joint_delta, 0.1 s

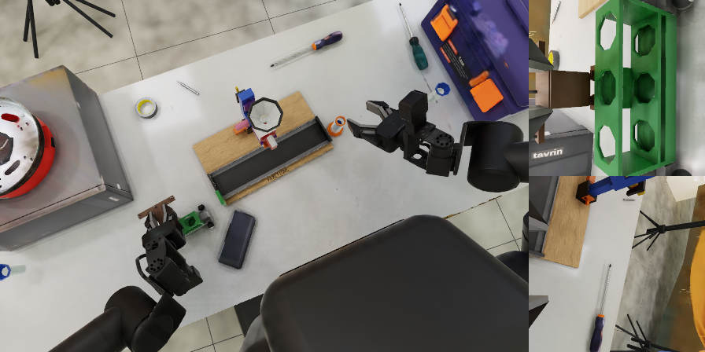R joints -39 -90 97 -127 -61 -18 -27, 342 -275 192, 79 31 -53, 37 -93 0, 61. L joints -17 76 -81 -128 -109 19 -60, 299 279 119, 73 11 -67, -15 99 -1, 31. Camera 158 49 893, 18 -7 -98, -36 -93 0

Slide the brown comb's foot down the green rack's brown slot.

R500500500500500500500499 L501502499498501499500469
